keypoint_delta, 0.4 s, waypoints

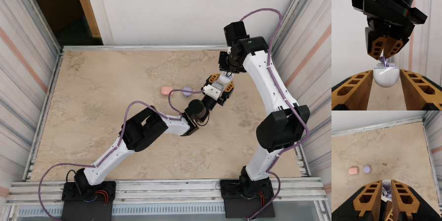R 249 703 597, 7 88 47, 99 1 -16, 15. L 237 741 563, 57 -34 75, 79 -2 -61, 49. Camera 950, 0 87 50, 100 -1 0

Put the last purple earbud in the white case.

R498502501499499500490500502 L500500500466501526534499474
